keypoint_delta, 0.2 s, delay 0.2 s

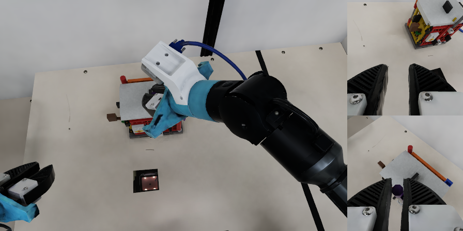R -39 424 240, -56 70 45, 61 -2 79, 14. L -267 487 101, 35 62 70, 94 -26 -24, 24. Camera 686, 0 91 42, 100 0 0

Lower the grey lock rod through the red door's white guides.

R501509498508500510491501488 L500500500496501501504499499
